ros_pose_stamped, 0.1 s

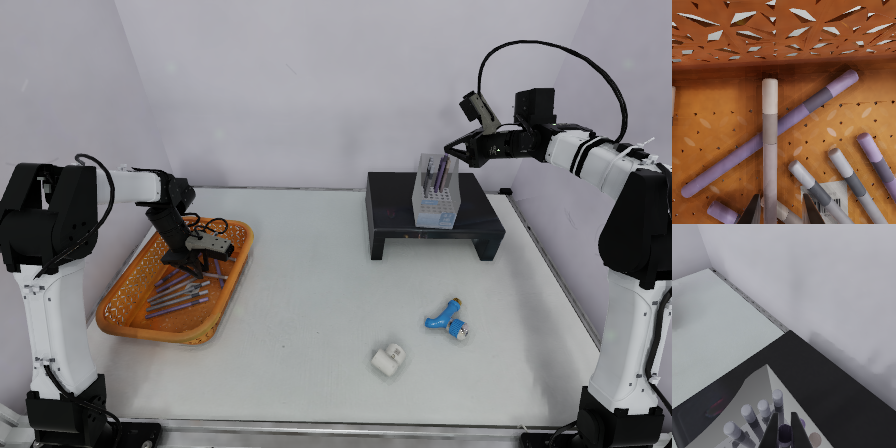R 556 -249 278, 59 70 -40, 76 -65 -2, 7. L 368 342 35, -7 -26 -96, -99 17 3, 25. Camera -169 10 668, 75 1 -66, 2 -100 1
right_pose: {position: {x: 0.5559, y: -0.2487, z: 0.2785}, orientation: {x: -0.762, y: -0.348, z: -0.493, w: 0.238}}
right_gripper: {position: 0.0070}
left_pose: {position: {x: 0.3675, y: 0.3416, z: 0.0346}, orientation: {x: 0.642, y: -0.755, z: 0.074, w: 0.112}}
left_gripper: {position: 0.0255}

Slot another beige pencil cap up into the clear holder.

right_pose: {position: {x: 0.5609, y: -0.2496, z: 0.2752}, orientation: {x: -0.765, y: -0.345, z: -0.489, w: 0.238}}
right_gripper: {position: 0.0000}
left_pose: {position: {x: 0.3731, y: 0.3399, z: 0.0265}, orientation: {x: 0.638, y: -0.759, z: 0.081, w: 0.103}}
